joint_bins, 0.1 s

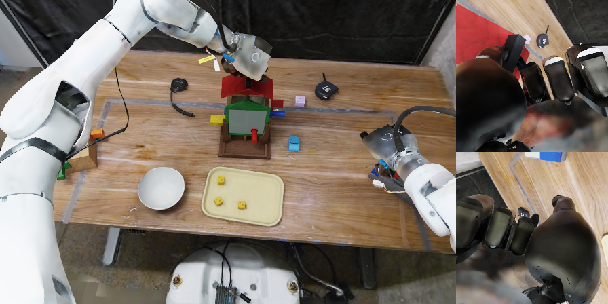R joints -106 -68 40 -148 -55 -12 42, 438 -325 239, 28 -22 -93, -96 -15 -26, 35, tips 3 -135 244, 3 -179 244, 13 -139 144, 30 -147 140, 45 -146 122. L joints -24 27 65 -71 94 -65 16, 648 -10 287, 57 0 -82, 1 -100 0, 14, tips -36 147 235, -37 170 235, -17 145 149, 0 151 138, 18 158 128. Camera 38 19 900, 52 2 -86, 4 -100 0

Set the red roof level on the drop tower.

128 128 128 128 128 128 128 97 128 128 128 128 128 128 128 128 128 128 128 128 128 128 128 129 128 129 128 129 129 129 1 128 128 128 128 128 128 128 128 128 128 128 128 128 128 128
